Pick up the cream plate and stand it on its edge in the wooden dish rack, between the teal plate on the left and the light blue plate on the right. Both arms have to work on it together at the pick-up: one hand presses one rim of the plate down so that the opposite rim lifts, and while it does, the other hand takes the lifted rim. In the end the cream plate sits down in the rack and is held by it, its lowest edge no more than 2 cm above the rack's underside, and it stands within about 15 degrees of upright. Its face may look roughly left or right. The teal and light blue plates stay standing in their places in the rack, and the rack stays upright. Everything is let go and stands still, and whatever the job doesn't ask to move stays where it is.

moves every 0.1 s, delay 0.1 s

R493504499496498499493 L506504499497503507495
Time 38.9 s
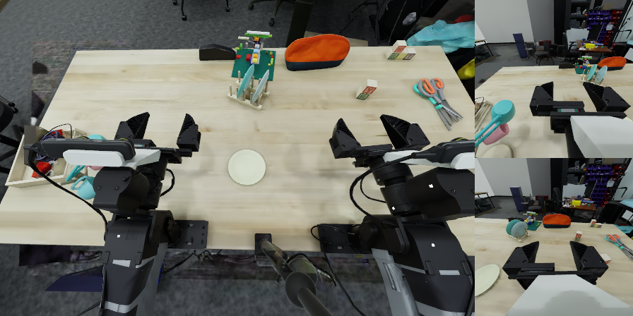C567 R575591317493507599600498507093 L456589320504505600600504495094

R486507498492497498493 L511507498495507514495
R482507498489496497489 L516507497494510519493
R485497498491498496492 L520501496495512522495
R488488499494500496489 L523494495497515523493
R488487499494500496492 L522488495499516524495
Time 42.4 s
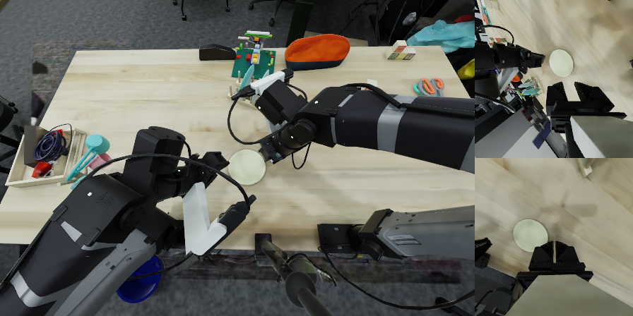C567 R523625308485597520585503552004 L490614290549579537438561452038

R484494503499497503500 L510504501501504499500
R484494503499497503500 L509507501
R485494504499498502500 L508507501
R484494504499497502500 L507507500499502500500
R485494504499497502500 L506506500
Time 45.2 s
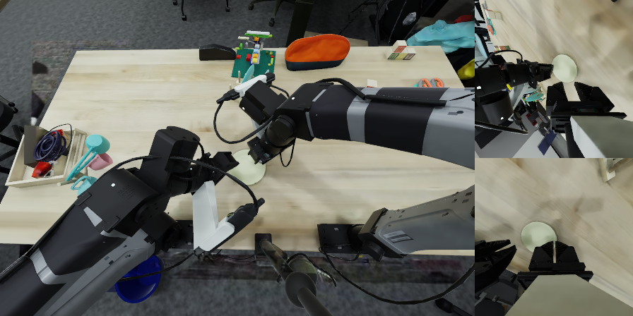C567 R517627307484598512582506557004 L495617291551578536435562456037

R503509499498501498500
R502507499
R503507499499501498500
R503508499498501498500
R504509499498501498500
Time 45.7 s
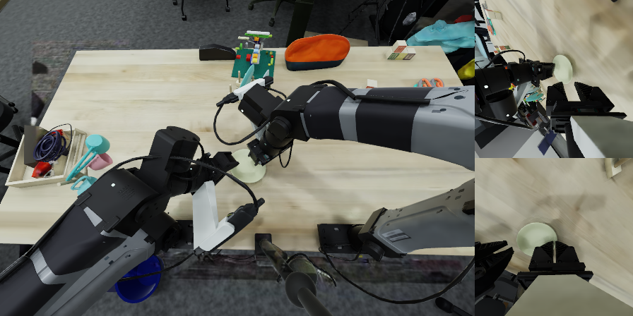C567 R517629306487599510582505557004 L495617291551578536435562456037

R500500500500500500500
R500500500
hold
hold
hold
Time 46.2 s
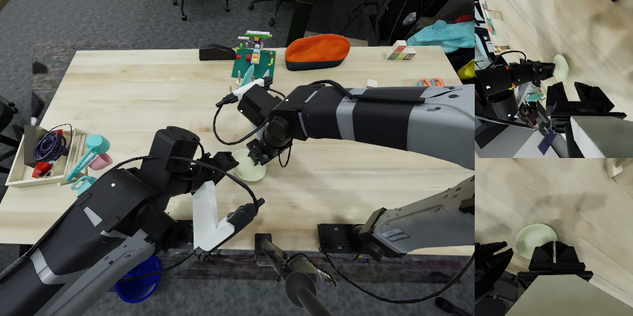C567 R517630306487599510582505557004 L495617291551578536435562456037

hold
hold
L501502498501500500500
L502504496502500499500
L502506495
L499503498502498499500
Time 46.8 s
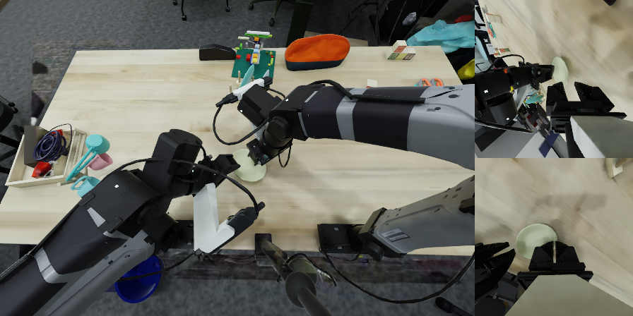C567 R517630306487599510582505557004 L496619289553578534435563458037

L498500501502497499500
L498499503502497500500
L498499503
L498499503
L498500502
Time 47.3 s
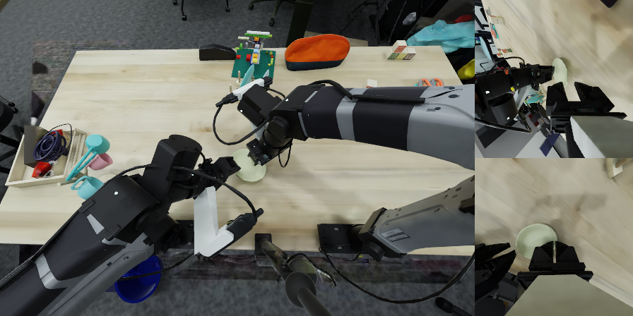C567 R517630306487599510582505557004 L496619289553577536436564458037

L498499502
L499500502
L499500501
hold
hold
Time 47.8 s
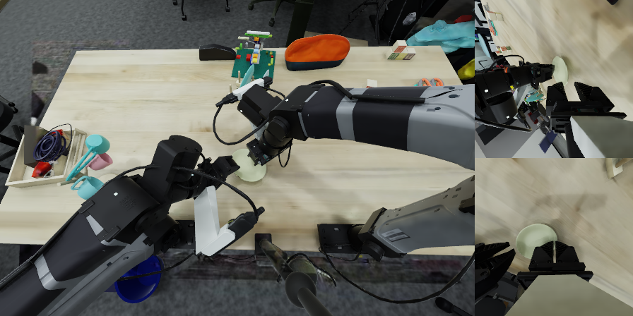C567 R517630306487599510582505557004 L496618290552576538436564458037

hold
L502504501
L504506502
L504509502
L502508500
L502507501498500501494
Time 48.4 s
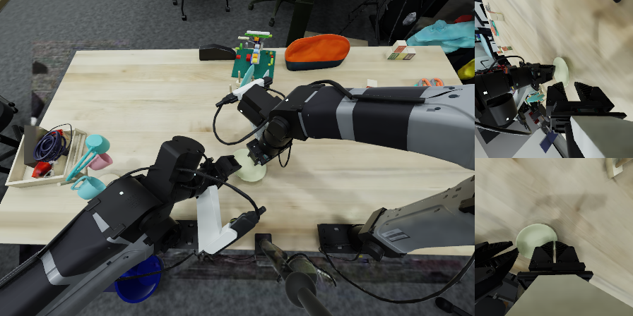C567 R517630306487599510582505557004 L497620291553576538436565458037

L504506503499500500494
L505507503
L504508501
L503505500
L501503500
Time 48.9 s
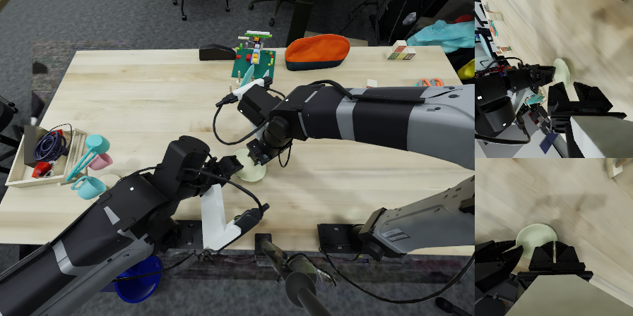C567 R517630306487599510582505557004 L499622292553576538437565458032

hold
hold
hold
L500501500499500501469
L500501500499500500469
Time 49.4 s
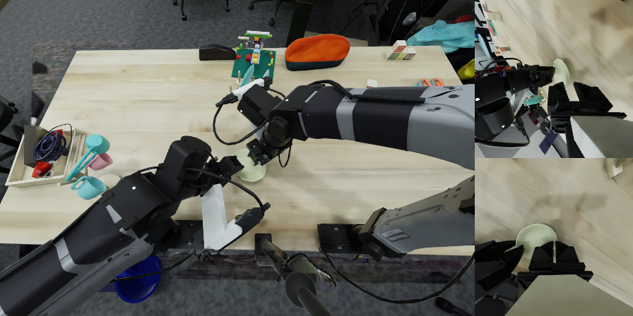C567 R517630306487599510582505557004 L499622292553576538436565458021

L500499501500500500491
L501499500
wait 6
R501486503503500503500
R501471506507501506500
R501459508510501509500
R516447513512503508500 L501486503496495496497
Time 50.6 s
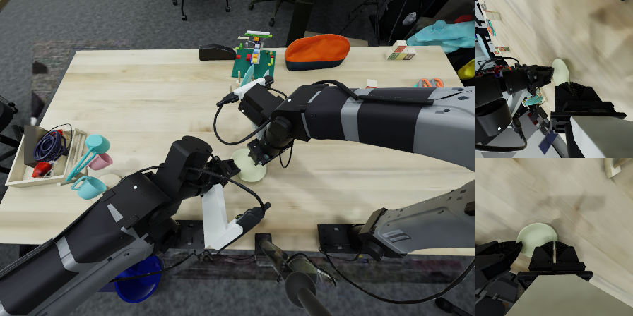C567 R517627306485598512582506558004 L499623292552577537436564457004

R534444515513505505500 L501473506492489492497
R543452515512506501500 L503466510490486489497
R543459516512505500500 L506463514492485486497
R541466514511504498500 L506467513491486487497
R530477510508502498500 L504477508493491490497
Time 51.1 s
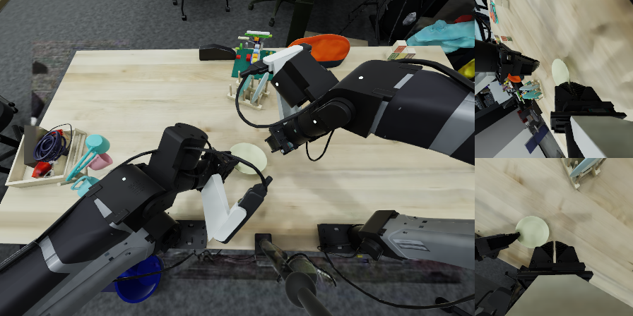C567 R527609310479594525585505553004 L499615294553576537447564444004

R532478508512503499500 L505477512492490489497
R537478507515505501500 L505475516491488488497
R537478508515505501500 L505474516492489489497
R538476510518506503500 L506473518492488488497
R541480509520506503500 L506472520491487487497
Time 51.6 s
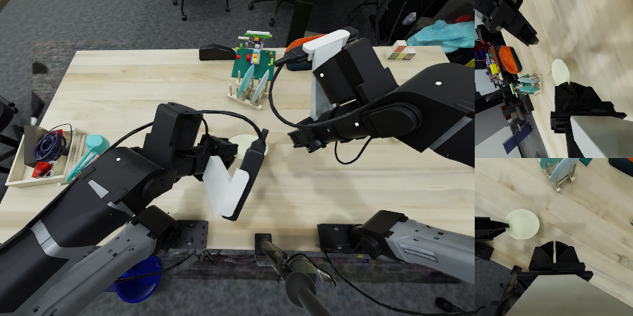C567 R539602311478589539587500548004 L500609300555575536463561430004

R537485505516505501500 L505474518492488488497
R537483505517505501500 L505473519491488487497
R540484506518506502500 L506472520491487486497
R535487503515505501500 L505474518492488488497
R519489502510501500500 L505472520491487487497
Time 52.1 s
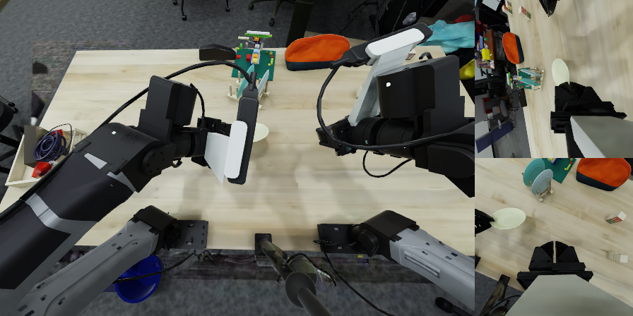C567 R556596313480575562593494537004 L501602308558573537485554417004

R505494501504498500500 L505469524490485486497
R502497500 L505467528488482484497
R502496500 L505466527487481483497
R502496501 L505466528487481483497
R503496501 L505466528487481483497
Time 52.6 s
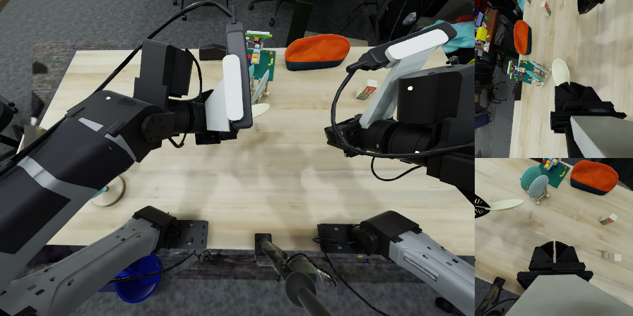C567 R557596313479574564592494538004 L503594318560570540509544410004

R502496500 L504466528486481483497
R501496500 L504467528486480483497
R500498500 L504471529486480483497
R501499500 L504475530486480483498
L505482530486481484498
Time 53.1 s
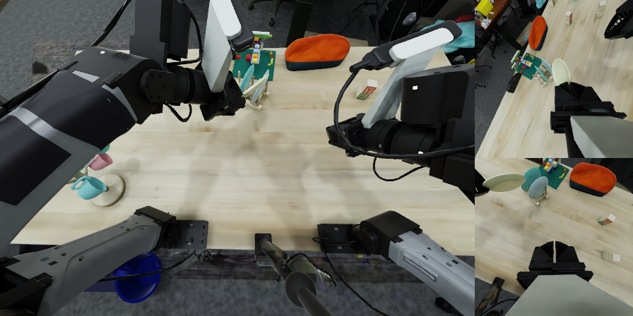C567 R557595313478573565592493539004 L505585329562566543537524410004

L505485529489483485498
L504487525491485487498
L501488517494490491498
L501487515496491492498
L500487516498492493498
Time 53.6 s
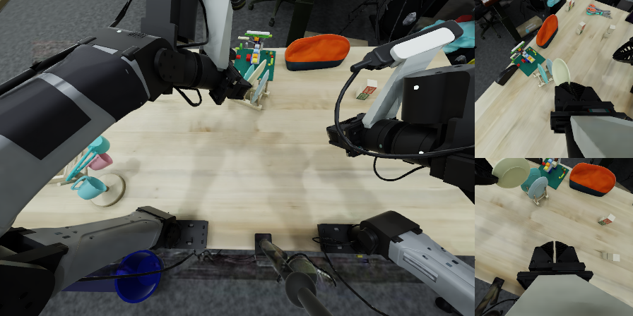C567 R557595313478573565592493538004 L507584338562565544555504417004

L500487516498493494498
L500489515498493495498
L500489515499494495498
L499489516499493495498
L499489516499493495498
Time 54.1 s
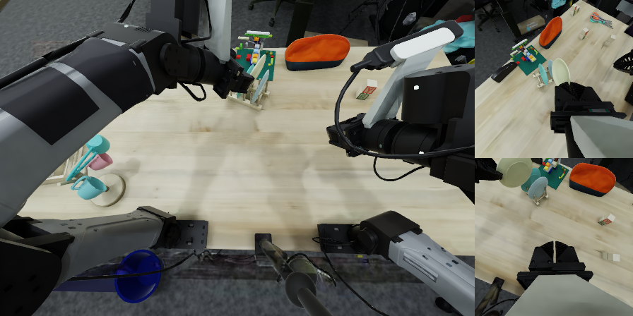C567 R557595313478573565592493538004 L509584341563564545561496421004

L498488513500495496498
L497488510501496498498
L497488509503497499498
L497489508503498499498
L495490508503498499498
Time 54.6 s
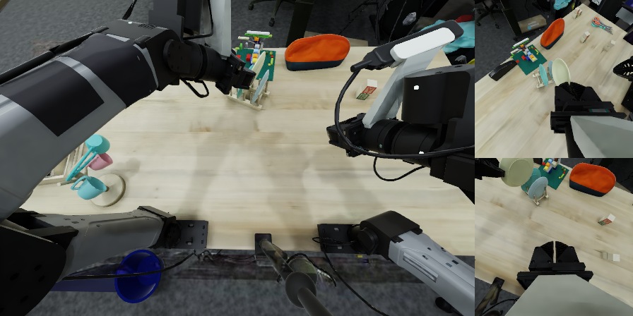C567 R557595313478573565592493538004 L509583343563563546564492424004

L495490508503498499498
L497491506503499500498
L498493504
L499496503
L498499502
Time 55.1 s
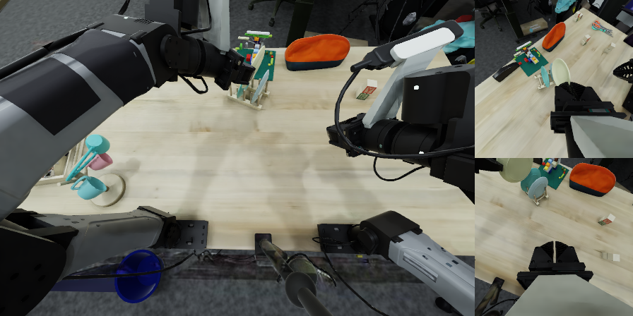C567 R557595313478573565592493538004 L509581345563561548565493424004

hold
hold
hold
hold
L501510506499499499498
L501519513497498497498
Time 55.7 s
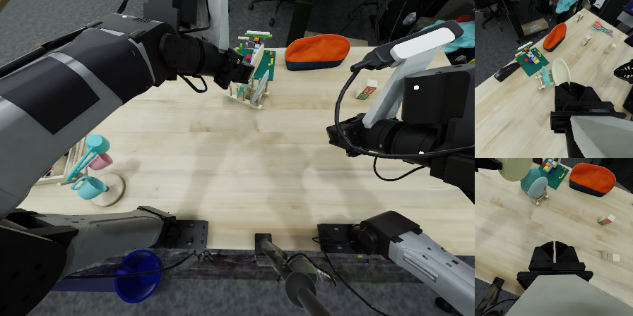C567 R557595313478573565592493538004 L508581345562561549565494424004

L500519510496498498498
L500526506494498498498
L503524504494499497498
L503527503494499496498
L501527497492500497498
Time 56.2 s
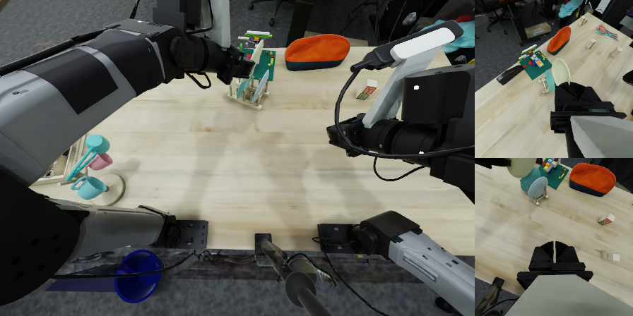C567 R557595313478573565592493538004 L509584353562559552567494426004

L501526494492500497498
L502523494493501497498
L502524494493501498498
L501525494493501498498
L501524494494501498498
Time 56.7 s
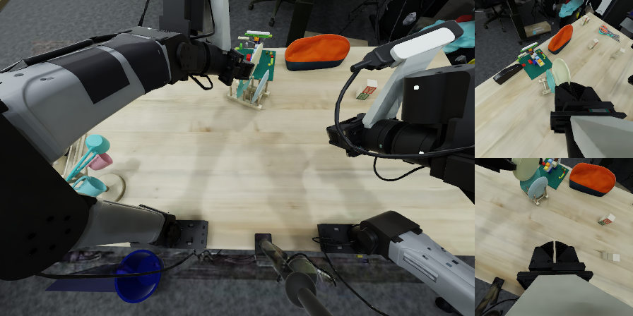C567 R557595313478573565592493538004 L509588355563559551568491427004

L501524494494501497498
L502524493493501497498
L502522491493501498498
L502519489494501498498
L501516489495501499498
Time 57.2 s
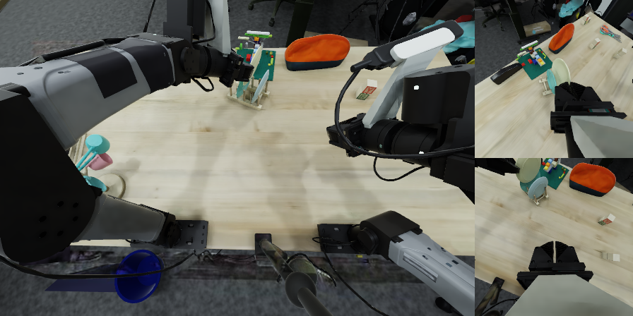C567 R557595313478573565592493538004 L509591357564558551568490427004

L501515489494501499498
L501514489494501499498
L501514489494501499498
L501513490495501499498
L501509493496501499498
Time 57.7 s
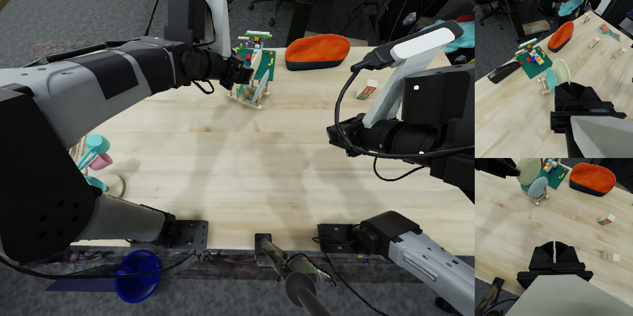C567 R557595313478573565592493538004 L509594355564559549567487427004

L501504496
L501501498
hold
hold
hold
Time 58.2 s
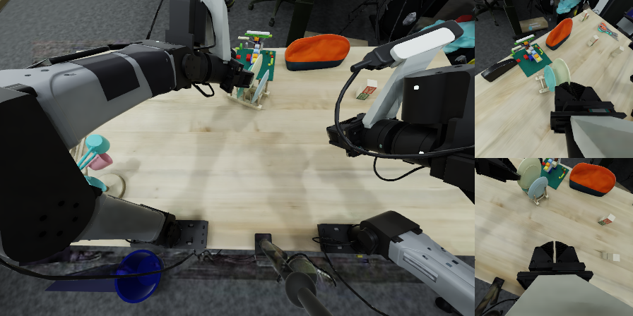C567 R557595313478573565592493538004 L509595354565560547566485427004

L502502499
L505504499
L507505499500501500498
L505505502
L503505503501500499498
L503505504
L502506503
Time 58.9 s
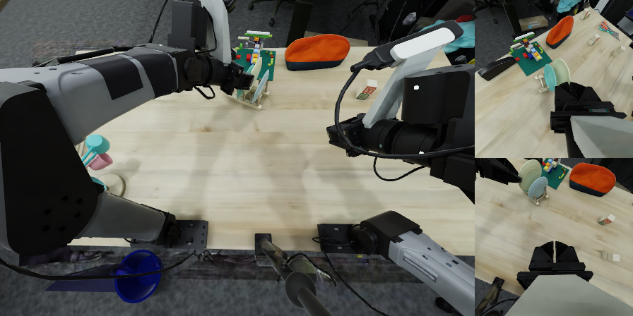C567 R557595313478573565592493538004 L510597354565560547567484427004

L501507504
L501506503
L501506503
L501506503501501499498
L501506503
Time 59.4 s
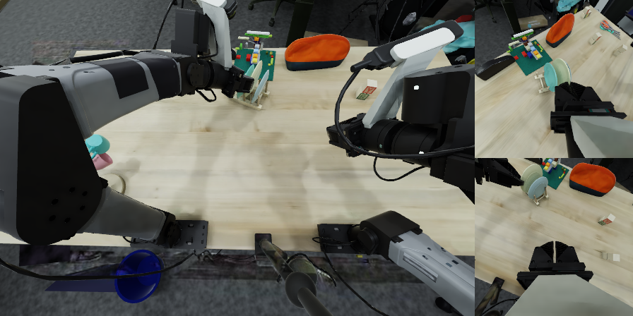C567 R557595313478573565592493538004 L510601355565560546567484427004

L501507502
L501507502
L501506503
L501506503501500499498
L500507502
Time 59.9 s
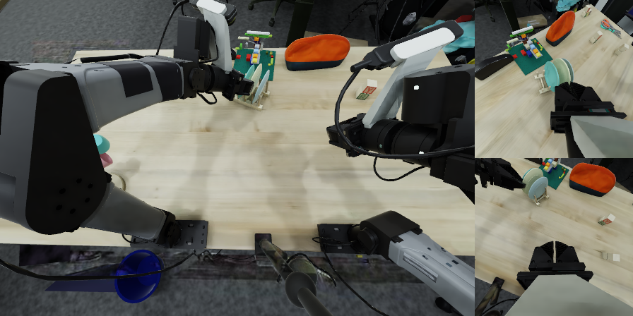C567 R557595313478573565592493538004 L510604355566560546566483427004

L500506502
L500507502
L501508502
L501507502
L500504502
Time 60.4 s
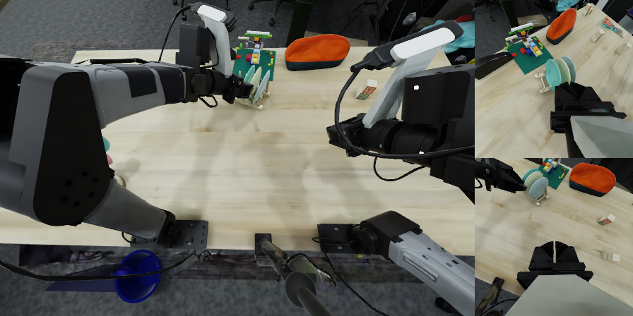C567 R557595313478573565592493538004 L510607356566559546566482427004

hold
L501499502
hold
L501499502
hold
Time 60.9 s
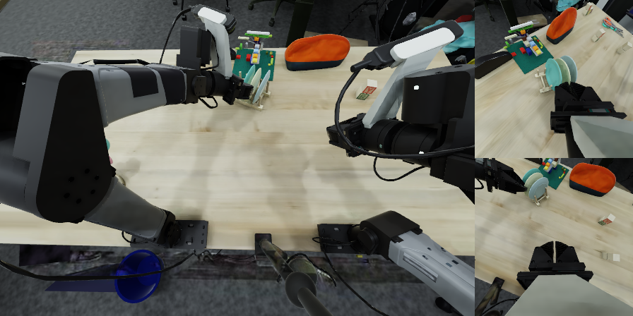C567 R557595313478573565592493538004 L510608356566559546566483427004

hold
hold
hold
L500500500500500500514
L500500500500500500507
hold
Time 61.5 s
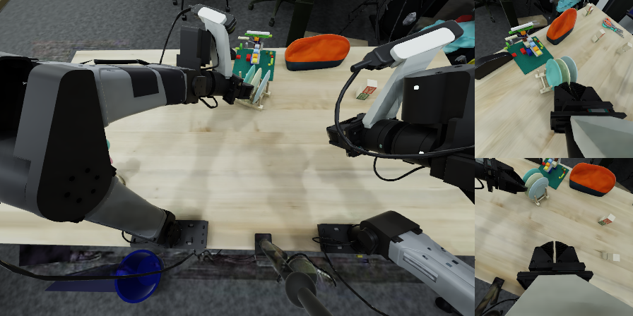C567 R557595313478573565592493538004 L510607356566559546566483427010

hold
hold
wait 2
L500493500502500499500
L500486500504500499500
L500473499507500498500
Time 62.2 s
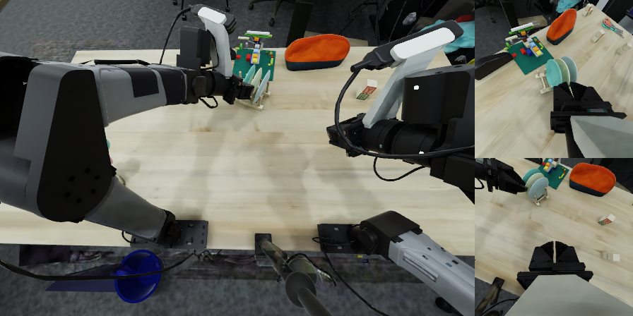C567 R557595313478573565592493538004 L510607356566559546566483427010

L500460499510500497500
L498448494513500497500
L497442489514500496500
L493444477514500496509
L491449466513500497509
